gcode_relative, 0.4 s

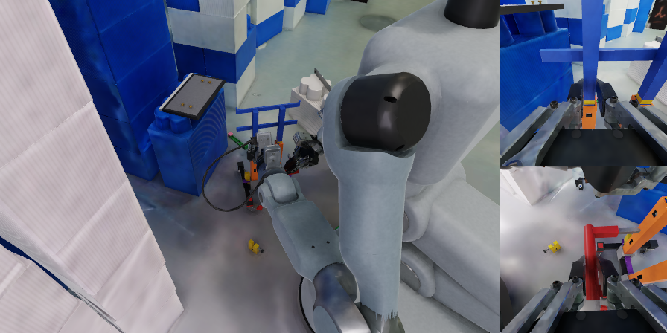R 273 48 239, 35 60 -72, 87 -50 0, 16. L 405 55 299, 84 -48 -26, -50 -86 -1, 16. Camera -143 566 1000, 50 -44 -75, -66 -75 0

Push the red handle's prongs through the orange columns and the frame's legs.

T1 G91 G1 X12.2 Y7.1 Z2.5 A0.0 B0.0 C0.0 S0.0
T2 G91 G1 X0.0 Y0.0 Z0.0 A0.0 B0.0 C0.0 S0.0
